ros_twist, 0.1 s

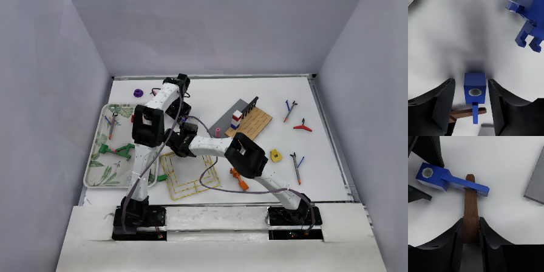R 386 113 20, 88 -19 -43, -26 -96 -9, 20. L 470 159 17, 13 14 -98, 82 -57 3, 46. Camera -173 54 959, 50 0 -87, -1 -100 0

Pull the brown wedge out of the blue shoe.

right_twist: {linear: {x: 0.000, y: 0.000, z: 0.000}, angular: {x: 0.00, y: 0.00, z: 0.00}}
right_gripper: {position: 0.000}
left_twist: {linear: {x: 0.002, y: 0.001, z: -0.004}, angular: {x: 0.00, y: 0.00, z: 0.00}}
left_gripper: {position: 0.045}
